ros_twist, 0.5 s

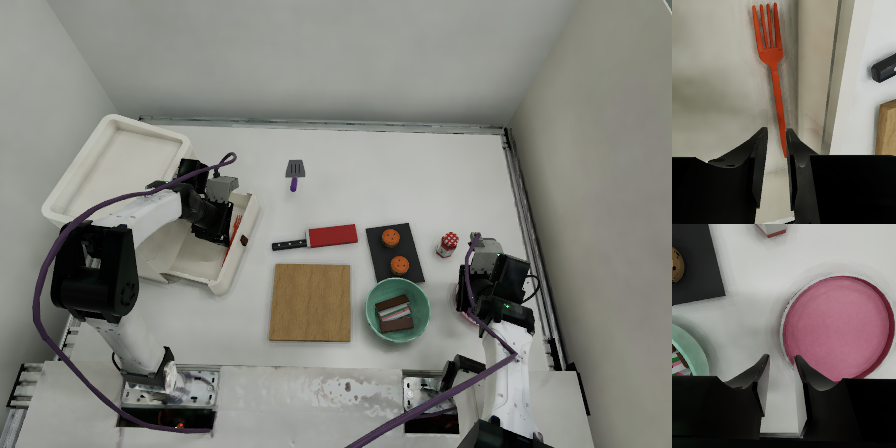R 203 -348 83, 57 0 -82, 0 -100 0, 22. L 343 237 48, 23 -25 -94, -25 -95 19, 17. Camera -89 -42 963, 47 0 -88, 3 -100 2

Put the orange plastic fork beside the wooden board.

right_twist: {linear: {x: 0.000, y: 0.001, z: 0.000}, angular: {x: 0.00, y: 0.00, z: 0.00}}
right_gripper: {position: 0.023}
left_twist: {linear: {x: -0.001, y: -0.001, z: -0.030}, angular: {x: 0.00, y: 0.02, z: -0.01}}
left_gripper: {position: 0.018}
